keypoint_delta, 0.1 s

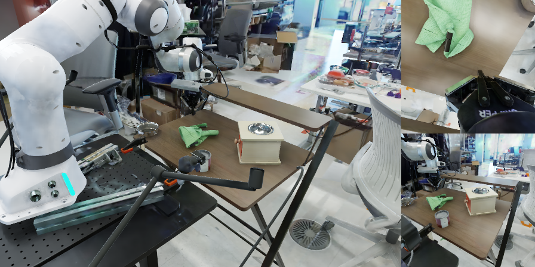R -35 551 1238, 0 100 -1, -91 1 42, 0. Camera 600, 0 47 88, 100 0 0

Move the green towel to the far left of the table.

R499494499537499484464500516
